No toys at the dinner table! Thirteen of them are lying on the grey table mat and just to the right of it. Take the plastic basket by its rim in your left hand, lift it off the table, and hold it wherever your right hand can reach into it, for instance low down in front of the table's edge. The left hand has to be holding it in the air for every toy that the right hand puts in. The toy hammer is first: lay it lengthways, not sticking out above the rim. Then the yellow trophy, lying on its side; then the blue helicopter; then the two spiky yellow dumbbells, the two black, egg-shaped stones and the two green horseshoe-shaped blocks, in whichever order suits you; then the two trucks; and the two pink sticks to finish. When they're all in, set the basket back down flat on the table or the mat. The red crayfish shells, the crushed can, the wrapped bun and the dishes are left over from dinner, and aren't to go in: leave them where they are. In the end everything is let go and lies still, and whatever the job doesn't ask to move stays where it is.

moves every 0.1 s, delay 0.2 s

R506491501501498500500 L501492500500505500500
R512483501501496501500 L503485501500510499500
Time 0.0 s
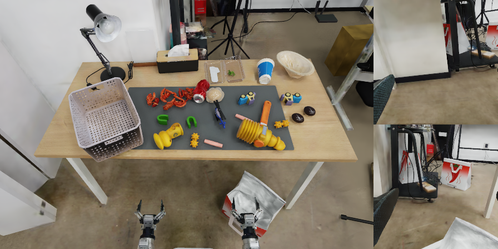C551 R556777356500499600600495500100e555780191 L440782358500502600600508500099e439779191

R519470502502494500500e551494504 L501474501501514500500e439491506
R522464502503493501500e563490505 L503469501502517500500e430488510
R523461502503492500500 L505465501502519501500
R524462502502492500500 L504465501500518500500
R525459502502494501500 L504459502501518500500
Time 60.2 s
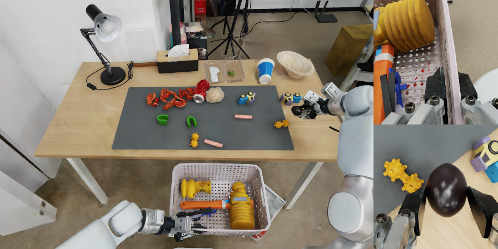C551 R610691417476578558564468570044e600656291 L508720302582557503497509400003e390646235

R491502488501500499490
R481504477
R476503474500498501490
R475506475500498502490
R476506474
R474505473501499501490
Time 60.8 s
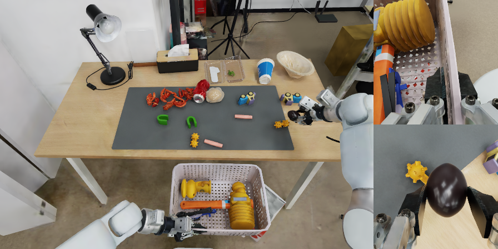C551 R604691411477578559564467569044e603652280 L508720302582557503497509400003e390646235

R473505473501498501490
R474506471500498502490
R475504473
R475504473501499501490e497492469
R474504472502499502490e495491468
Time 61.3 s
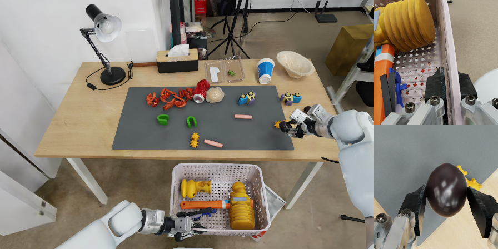C551 R591694396474576560564467569044e608650262 L508720302582557503497509400003e390646235

R477506472
R476506472
R475505472500499501490
R475504473e489492472
R476505473501499502490e483489471
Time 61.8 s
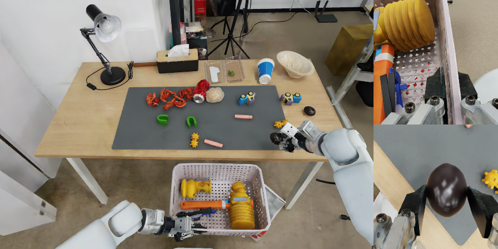C551 R579695383473574561565467569044e607648247 L508720302582557503497509400003e390646235

R478505472
R479506472
R477505472499500501490e483493473
R476505471e477490471
R480505473500501501490
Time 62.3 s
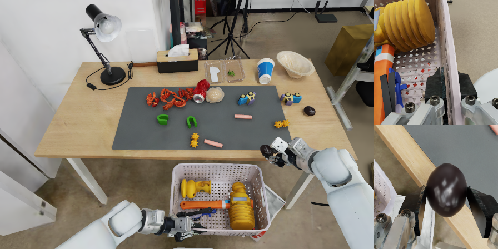C551 R567697369470573561565469569044e603646234 L508720302582557503497509400003e390646235

R479507473500501502490
R478509472499502501490e474493473
R477509474498502501490e465489474
R479515480498503500490
R477521484498504501490
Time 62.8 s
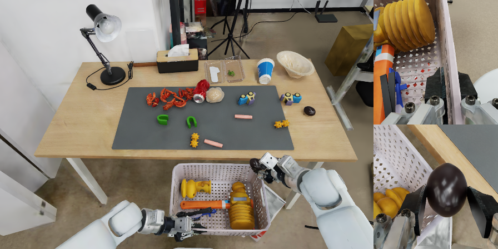C551 R555700356469573561568472568044e593643221 L508720302582557503497509400003e390646235

R476523484497504501490e469490489
R477525489497505501490e465487495
R480529495497506501490
R479531496497505501490
R480531498497505501490
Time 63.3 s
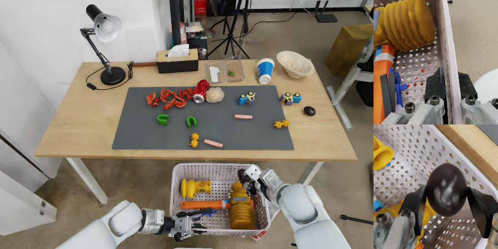C551 R544709349472574561574476562044e579638215 L508720302582557503497509400003e390646235

R480532500497505501490
R481532500497505501490
R482532501497505501490e501492525
R485529502497505500490e510494528
R484525501497504501490
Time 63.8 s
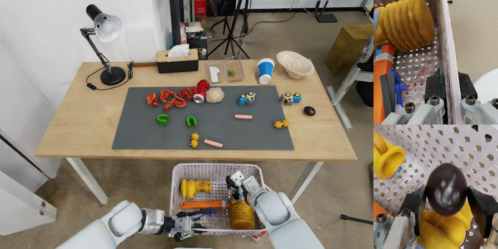C551 R535723350476575561581481556044e571633221 L508720302582557503497509401003e390646235

R487519502498503501490
R493513501e514500518
R495510500499501500490e522503517
R492510500499501501490
R493510500499501501490
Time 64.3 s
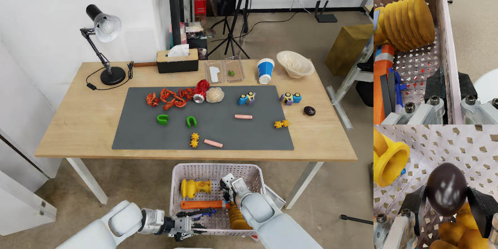C551 R529733351480577561585483550044e574631232 L508720302582557503497509401003e390646235

R496509500e510501514
R497508500499501500490e515503514
R495507500499501501490
R495507500499501501490
R496506500
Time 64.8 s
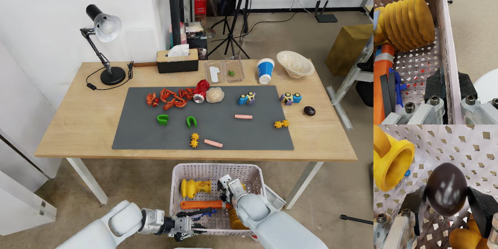C551 R527738352480578560587485548044e579632239 L508720302582557503497509401003e390646235

R498504500499501500515e508502508
R500501500500501500515e509503505
R498500500500500500513
R499500499500500500505
hold
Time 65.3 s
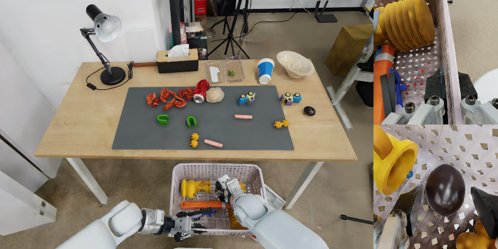C551 R525739352481578560587486547053e580632243 L508720302582557503497509400003e390646235

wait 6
R501486494501500501500
R503471489
R514458492502500503500
R526451498503501505500e530523458
R534450503503502506500
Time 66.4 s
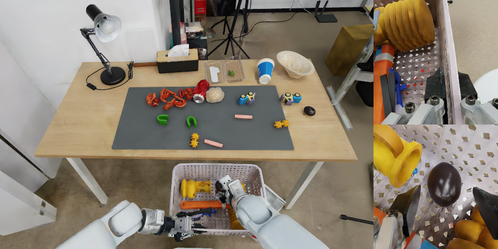C551 R527732349480578560587487547058e584635234 L508720302582557503497509400003e390646235

R537451505503502505500
R538452507502502505500e511516475
R538452507502502505500e481501472
R543452509503504504500
R545454510503504504500
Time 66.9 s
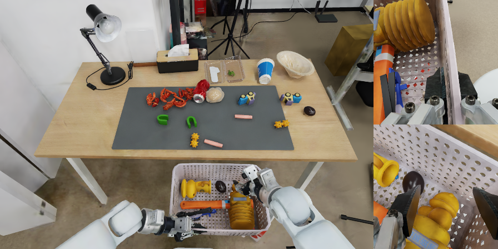C551 R543709349473574562589494546058e595645219 L508720302582557503497509400003e390646235

R545457514502503504500e474488499
R546459517502504503500e478486508
R541468520502504501500
R533477520
R520487513e488489514
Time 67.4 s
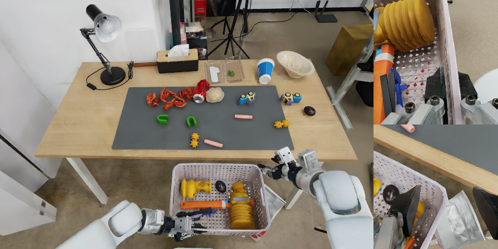C551 R564688354472570565591498542058e583640215 L508720302582557503497509400003e390646235

R519491517501501501500e481486517
R524492523501502499500
R527493525501502499500
R526494525e494490527
R526498526501501500500e489489531
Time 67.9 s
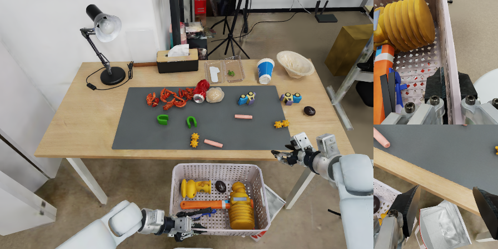C551 R574682363472569567592498540058e581636223 L508720302582557503497509400003e390646235

R528500526501502499500
R527500526501501499505
R527502527501501499505e500496531
R526503526e497496531
R527504525501502499505
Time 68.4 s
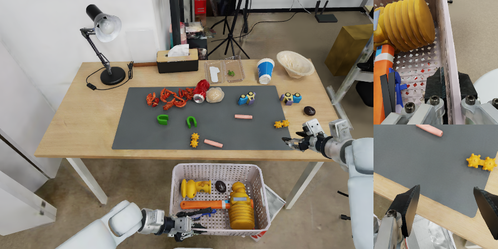C551 R588680377473567569592496539060e581633238 L508720302582557503497509400003e390646235

R528504526
R527506525
R526506525501501499505e506504531
R525505526e505505531
R526507524
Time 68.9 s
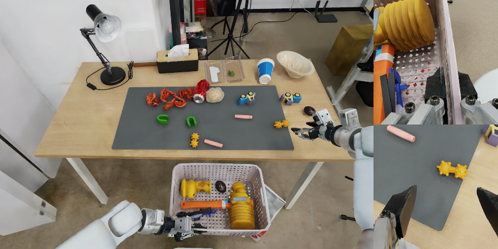C551 R601682390475566571593495538066e585634253 L508720302582557503497509400003e390646235

R527507525501501500505
R527506525
R525506524
R526506525501500499505
R526506526502501499500
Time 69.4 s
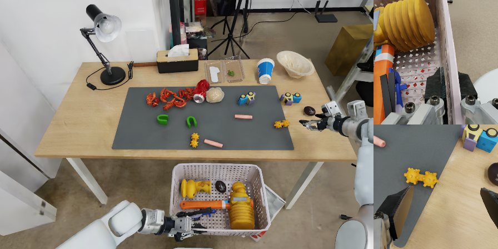C551 R614686402476565572593494536073e590639268 L508720302582557503497509400003e390646235

R526507525
R523506524501500500505
R522505523501500500505
R519504519
R515503515501501499500
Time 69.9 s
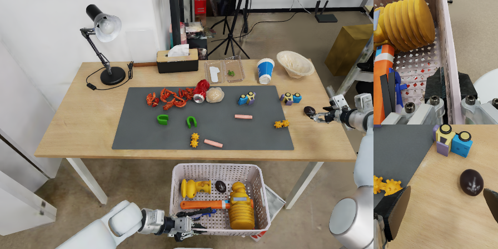C551 R625689413476564573593494536078e595647281 L508720302582557503497509400003e390646235

R510501510
R508501509
R508502508
R507503507
R506502506
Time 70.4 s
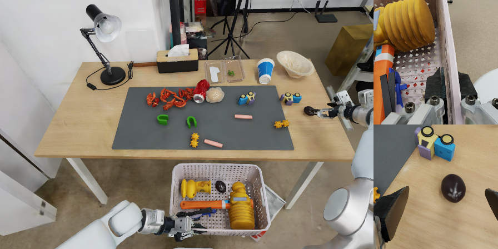C551 R633690421477563574593493535081e598654291 L508720302582557503497509400003e390646235

R505501506
R505502506
R505502506
R504502504
R502501502
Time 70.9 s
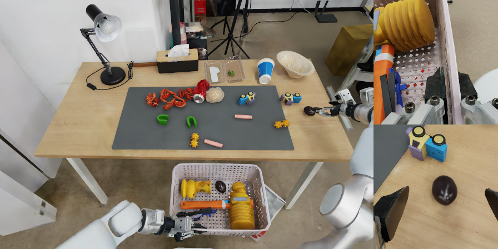C551 R635691424477563574593493535081e600659296 L508720302582557503497509400003e390646235

hold
hold
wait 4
R497513507499501501500
R495527513497501502500
R495532513496500502500
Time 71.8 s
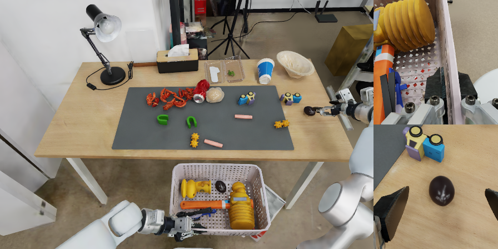C551 R636692425477563575594493534081e600662298 L508720302582557503497509400003e390646235

R496528514496500501500
R496526515496501501500
R495526514496500501500
R496523512497500501500
R499511507499500500460
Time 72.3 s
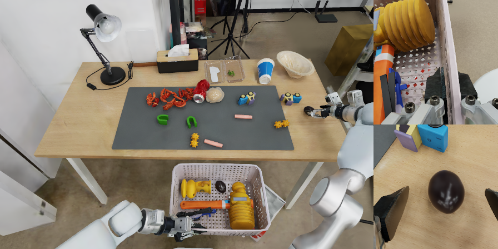C551 R634707432476567570594499534081e600670306 L508720302582557503497509400003e390646235

R499502502500500500460
R500497501501500500460
R500498501500500500460
R500499500500500499460
R501499500500500499460e500497498
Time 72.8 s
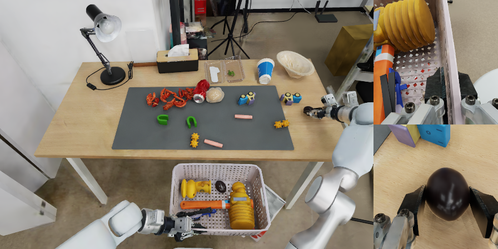C551 R633711434475568569594500534045e600676310 L508720302582557503497509400003e390646235

R499499500500500500460
R498485499
R497473496502500499490
R490460492505500497490e492458474
R480457485506500497490
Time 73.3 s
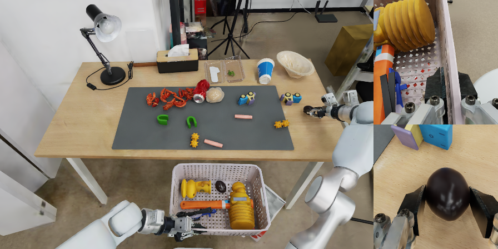C551 R632710434475568568594501534045e600676310 L508720302582557503497509400003e390646235

R480470486504499498490
R487487490502499499490
R496500496
R498499498
hold
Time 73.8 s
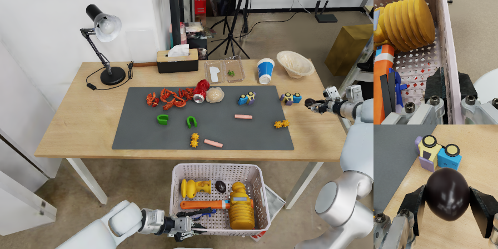C551 R627693429478563574594494533045e596657296 L508720302582557503497509400003e390646235

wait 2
R488500490499499499490
R477501480499498499490
R475500479
R476504478498498499490
R474505475497497499490
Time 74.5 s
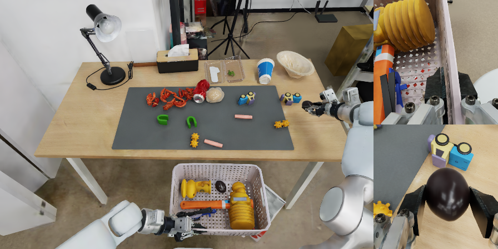C551 R621692424478563574594493534045e594651289 L508720302582557503497509400003e390646235

R472502475498497499490
R474503475
R473504474498498499490
R472503475498497499490
R473503476498497499490
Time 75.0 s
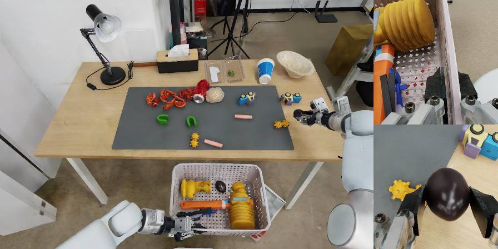C551 R609693412476566571592492538045e590641275 L508720302582557503497509400003e390646235

R473503475498497499490
R475503475
R474503475499498498490
R473503474498497499490
R473503475498497499490
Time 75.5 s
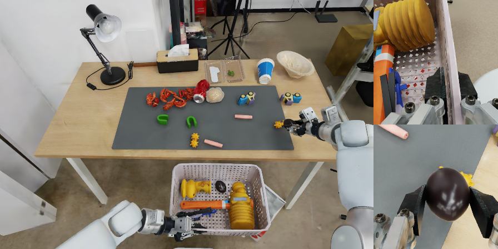C551 R597694401475568569591492541045e586636264 L508720302582557503497509400003e390646235

R475504475
R474504474499498499490
R474504474499497499490
R475504474499498498490
R474503473499498498490
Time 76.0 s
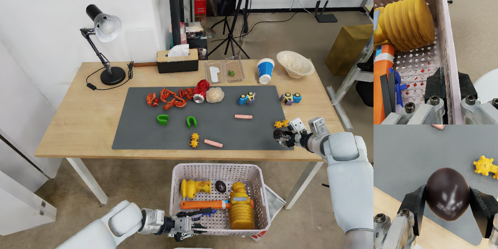C551 R583695387473570566589491545045e580632250 L508720302582557503497509400003e390646235

R474503474499497499490
R475504474
R475505473499498499490e500504471
R475505473499497498490e502505472
R475505473500496499490
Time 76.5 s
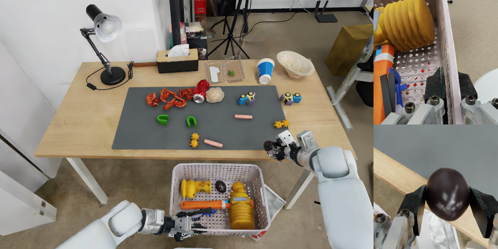C551 R571697374473571565587489548045e574631237 L508720302582557503497509400003e390646235

R476506471500497499490
R478506472500497499490
R476509474500497499490
R475512475500497499490e501508476
R475513476499497498490e503509478
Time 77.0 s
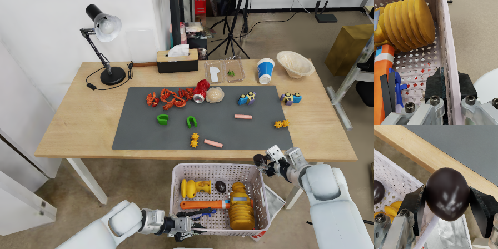C551 R559699360471572563584488553045e573633223 L508720302582557503497509400003e390646235

R474516479499497499490
R473519481499497499490
R475521482499498498490
R476523486499498498490e503504494
R475525488498498498490e509503499
